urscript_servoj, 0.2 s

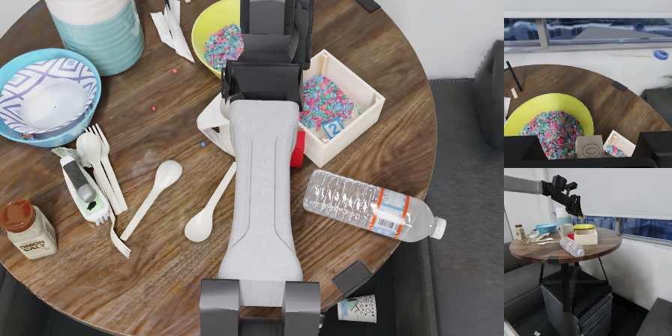R joints -6 147 143 -22 9 -1, 681 -99 153, 86 -25 -44, -24 -97 9, 29. Camera 147 -11 761, 48 -4 -87, -7 -100 0
servoj([-0.1030, 2.5699, 2.4916, -0.3829, 0.1645, -0.0147])
rq_move(157)

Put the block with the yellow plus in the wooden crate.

servoj([-0.1980, 2.5924, 2.5067, -0.4817, 0.0855, -0.0711])
rq_move(255)
